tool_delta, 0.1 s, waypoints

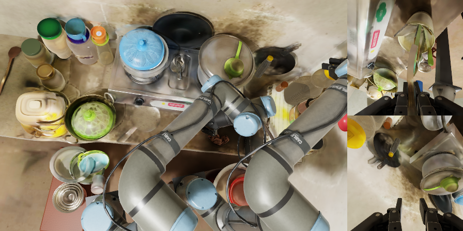R 622 702 406, -34 75 57, -83 5 -56, 33. L 194 968 244, -68 73 -5, 34 25 -90, 12. Camera 1203, 11 96 27, 99 -11 0

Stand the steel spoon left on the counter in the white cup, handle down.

R500501500499500499499 L493499512483493499488
